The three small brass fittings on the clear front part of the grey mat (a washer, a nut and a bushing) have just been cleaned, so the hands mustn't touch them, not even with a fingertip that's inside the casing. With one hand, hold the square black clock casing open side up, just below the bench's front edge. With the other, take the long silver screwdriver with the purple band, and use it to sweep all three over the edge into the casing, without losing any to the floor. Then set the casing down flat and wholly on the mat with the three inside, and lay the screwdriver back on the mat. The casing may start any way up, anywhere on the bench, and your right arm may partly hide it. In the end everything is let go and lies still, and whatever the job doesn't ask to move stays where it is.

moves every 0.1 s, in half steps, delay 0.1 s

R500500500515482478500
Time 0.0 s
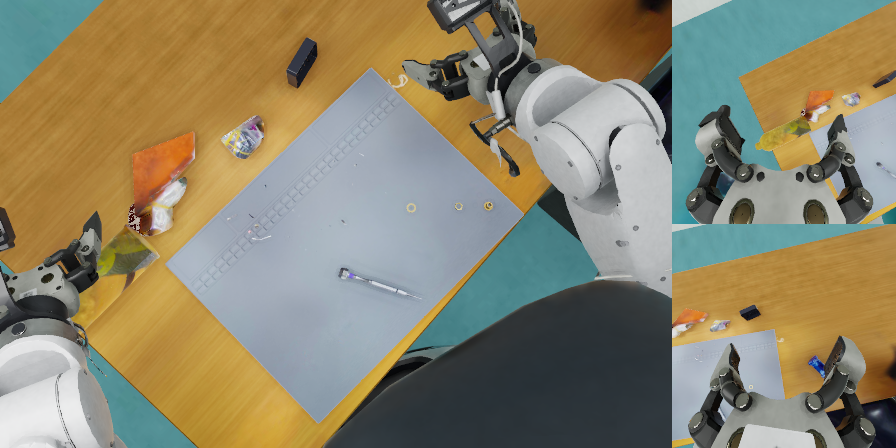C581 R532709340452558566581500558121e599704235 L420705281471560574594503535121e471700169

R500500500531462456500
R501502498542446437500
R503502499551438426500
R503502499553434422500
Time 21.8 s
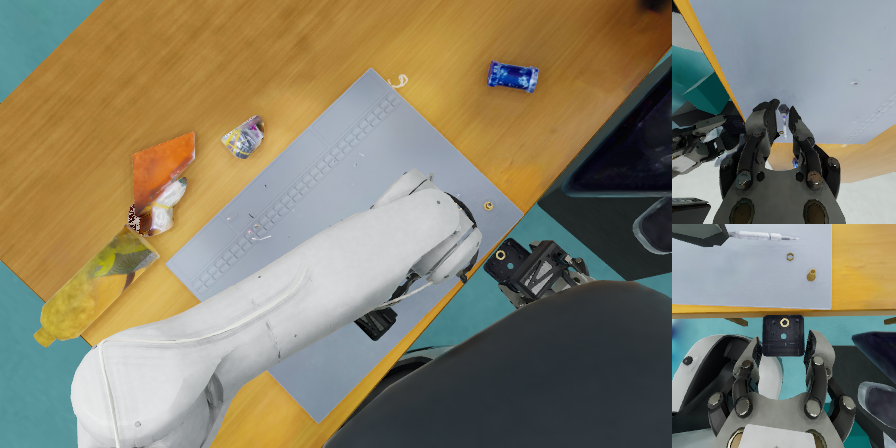C581 R561762277443565550566500575062e641661271 L525755281505600503429501571012e460666237

R500500504 L488502514500508500490
R500500504 L489502511500506500490e499504497
R500500504 L489502511500508500490
R500500504 L491502507
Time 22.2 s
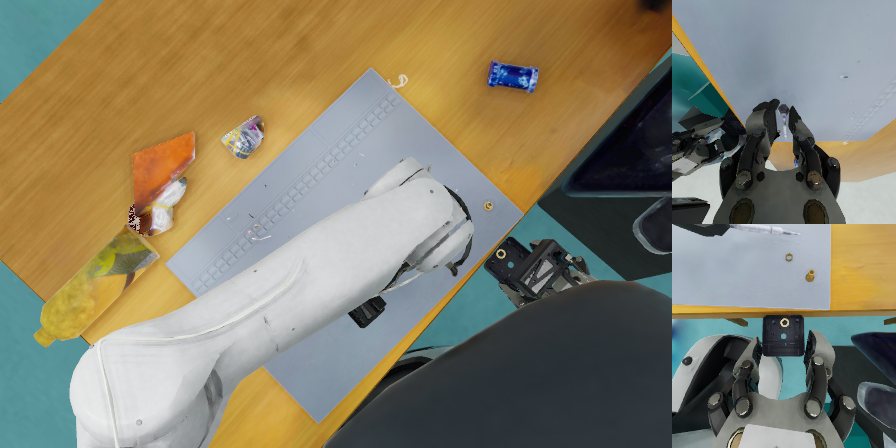C581 R562762277443565550566500575062e641661271 L523755283505600503434501575012e460666238

R500500504 L491502507499502502490
R500500504 L490502509500504500490
L493500508
L493500506502502501490
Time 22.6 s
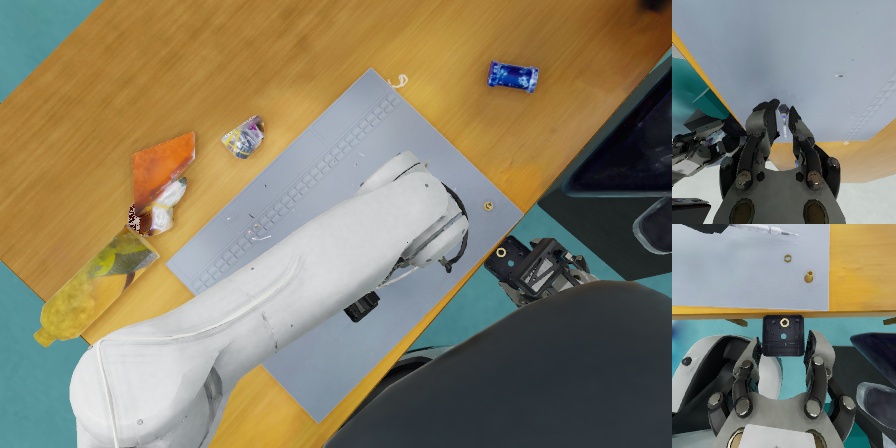C581 R562762278443565550566500575062e641661271 L522755284505600502436501577012e460665238

L493502506
L494502504
L495502502
L495502502
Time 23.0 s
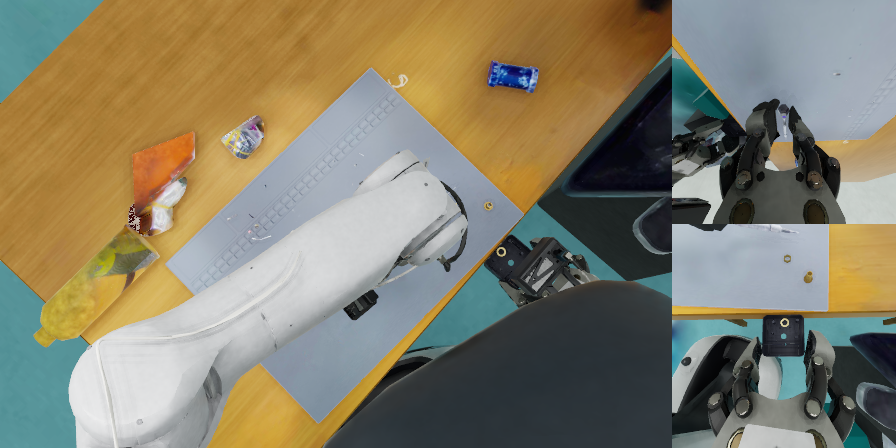C581 R562762278443565550566500575062e641661271 L522755285504600503437501578012e460665238

L496502500
L496502500
L496502500
L496502500
L496502500
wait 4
L502512501
L504524501
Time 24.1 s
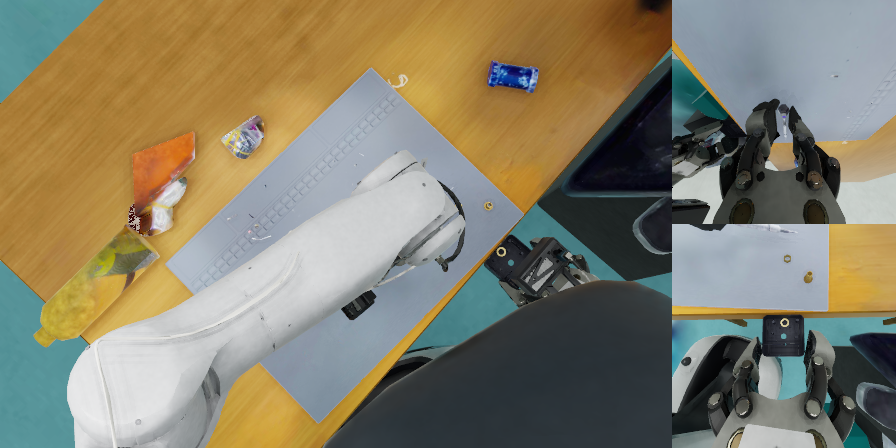C581 R562762278443565550566500575062e641661271 L521755285504600503437500578012e460665238

L505524498
L507514494
L523506479
L540504460
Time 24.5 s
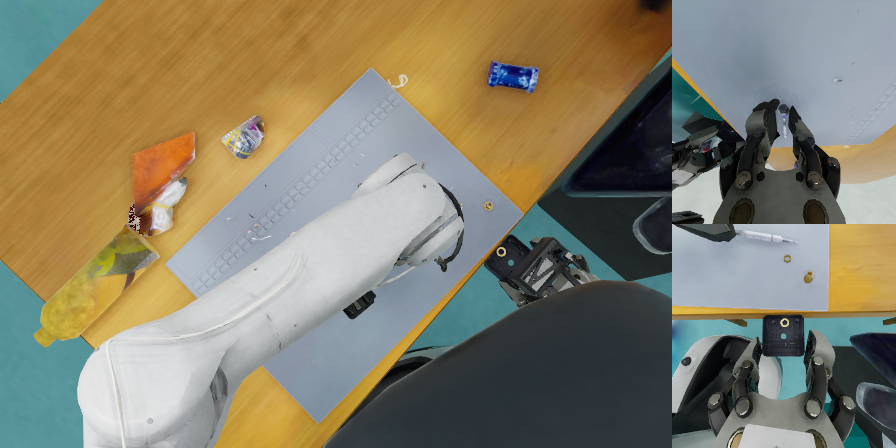C581 R562762278443565550566500575062e641661271 L522758285504600504437500577012e462667237

L551502447496502500490
L551502449
L550500451
L551500449
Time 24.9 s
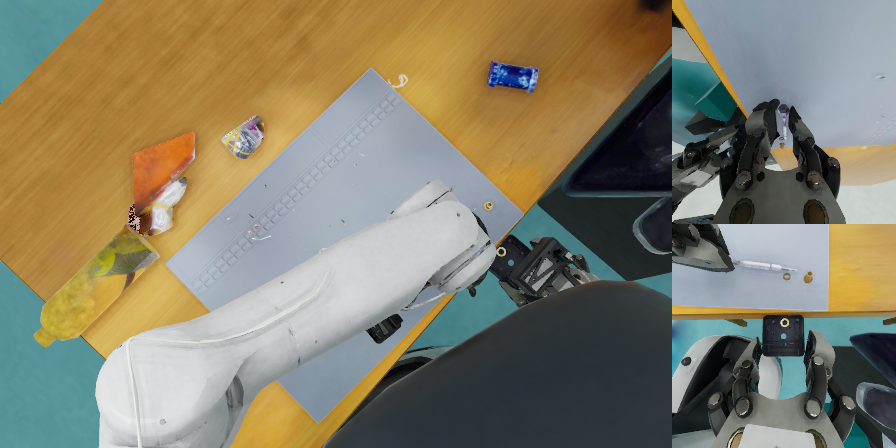C581 R562762278443565550566500575062e641661271 L530759277503600502437500577012e465669237

L551500449
L551502449
L531490467
L512476486
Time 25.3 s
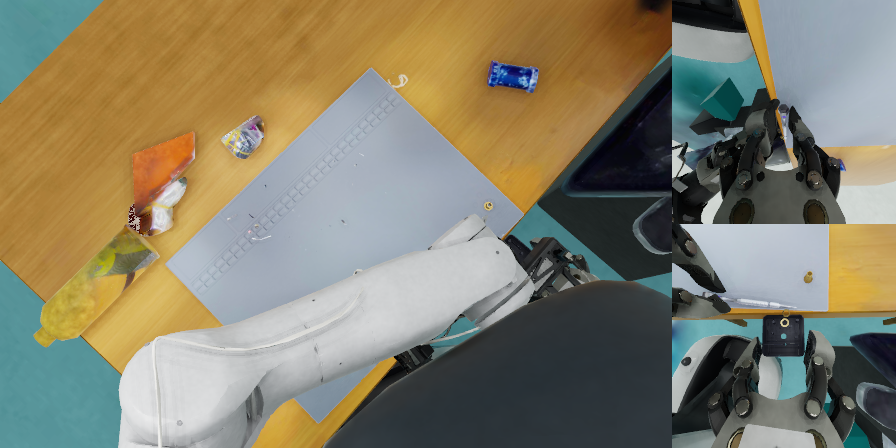C581 R562762278443565550566500575062e641660271 L539758268503600502437500578012e468670236

R509500506 L495480517
R514500512 L488490540
R517500516 L482496549500496500490
R515500517 L486496550
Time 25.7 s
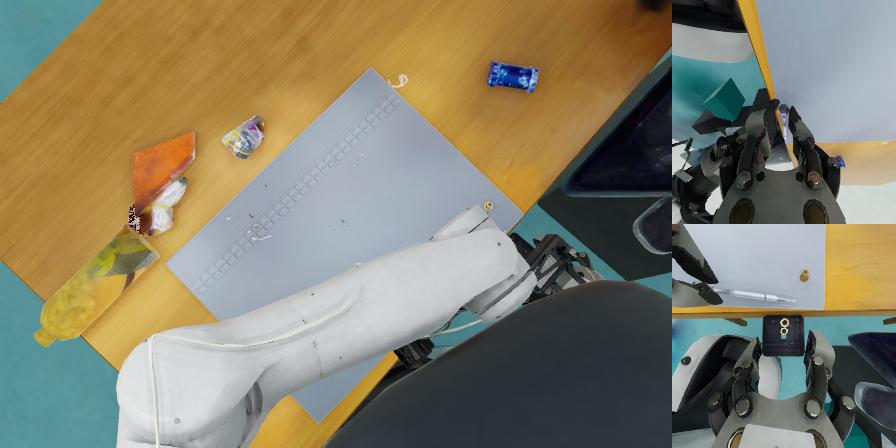C581 R563763279443565550566500575062e641659271 L538756271503600502437501578012e468669237

R512498513 L488496545
R510498513 L491496539503496499490
R507498509 L495496528
R505500509 L497496523
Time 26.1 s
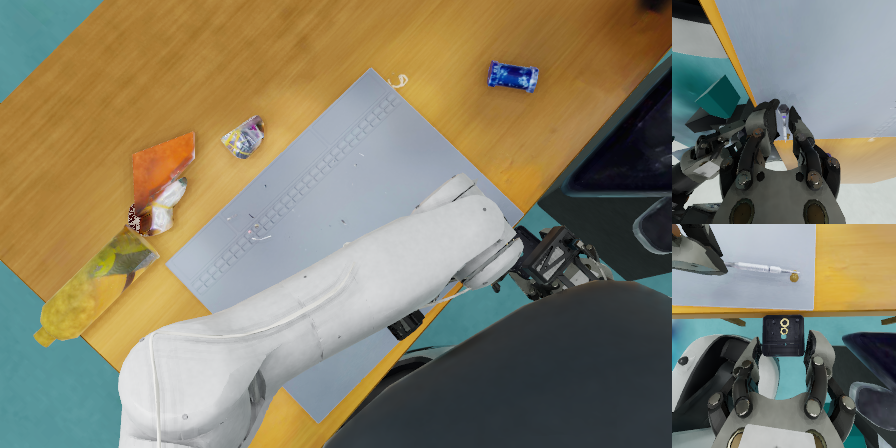C581 R565762281443565550566500575062e642658271 L535756279504600503436500577012e469668238

R504500506 L498496521
R504500506 L499496519
R505500504 L499498513
R505500504 L500498511
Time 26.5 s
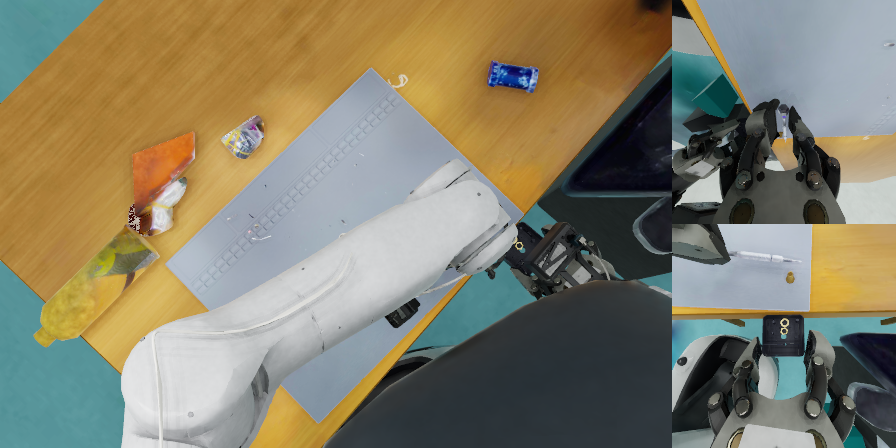C581 R566762282443565550566500575062e642657271 L534755283504600503436500577012e470667239

R502500505 L499498513
R502500505 L500496515
R503500503 L502496512
L501498507
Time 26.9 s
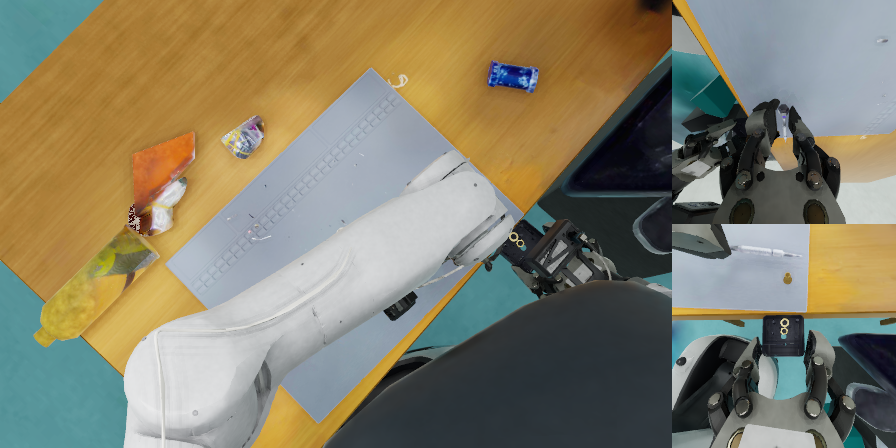C581 R566762283443565550566500575062e642657271 L533755285504600503436500577012e471666239

L502498505
L503498503
L504498501
L504498501
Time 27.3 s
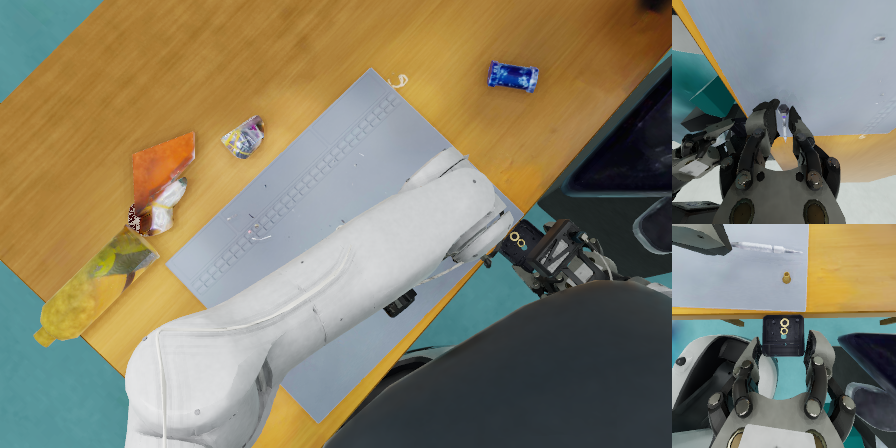C581 R566762283443565550566500575062e642657271 L533755286504600503436500577012e471666239

L504498501
L504498501
L504498500
L504498500
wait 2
L502510501
L502522501
L501522496
L500516494
L517508479
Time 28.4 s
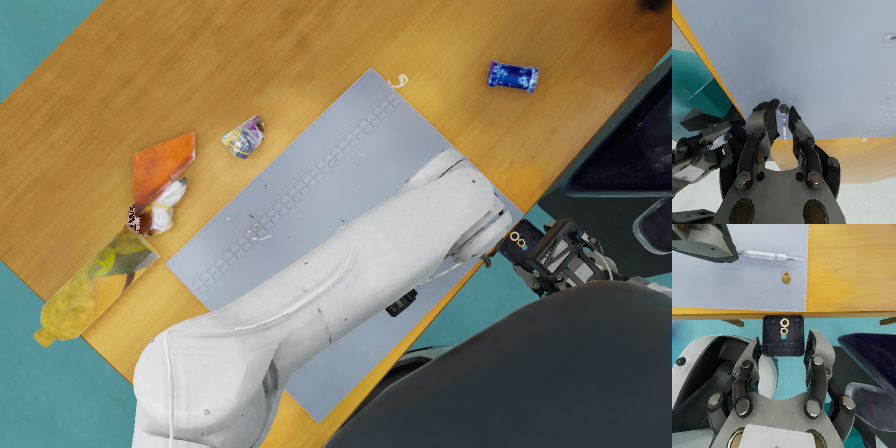C581 R566762283443565550566500575062e642657271 L534758286504600503436500576012e473667239

L532506463
L545502451
L545502453
L543502453
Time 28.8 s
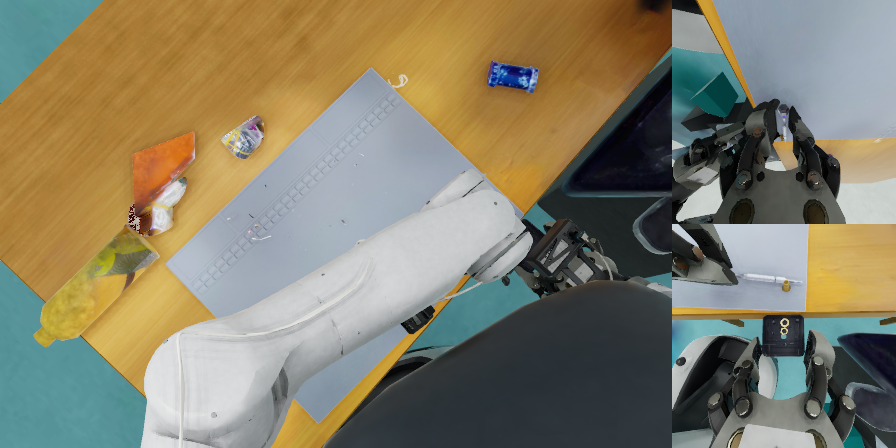C581 R566762283443565550566500575062e642657271 L540758280504600503435500576012e475669238

L543502453e519522486
L527490470e507512492
L513478484
L480482492
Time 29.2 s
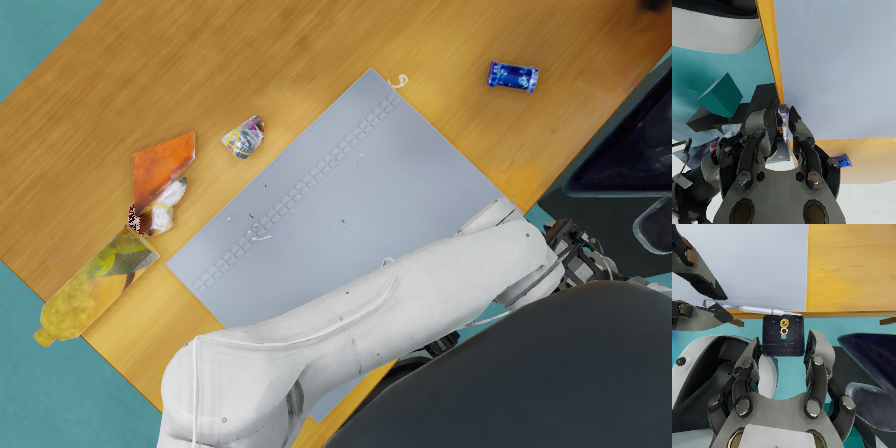C581 R566762283443565550566500575062e642657271 L546757273504600503436500577012e476671236

L451494487
L436502483
L438500482
R503470499493504495490 L440500482
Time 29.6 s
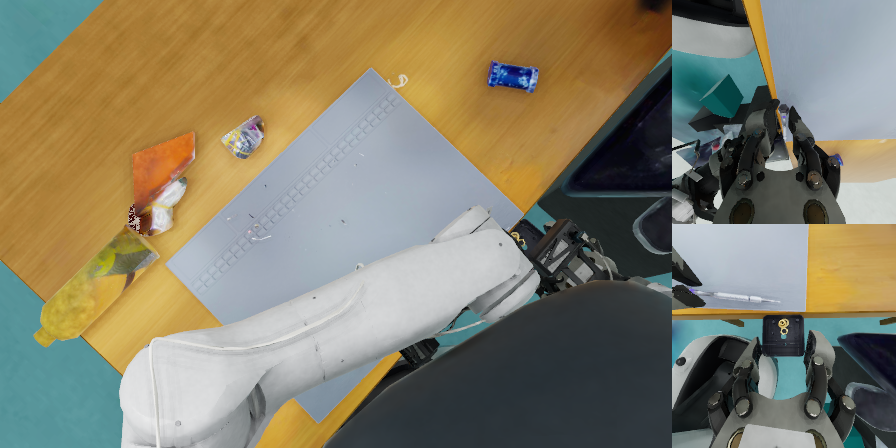C581 R566762283443565550566500575062e643656271 L538756270505600503436501577012e468671236

R503440497486510486490 L438502482
R499450502491508490490 L461502489
R472462510495504496490 L461502489e461482500
R457468511492504493490 L454500486501500498490e450478495
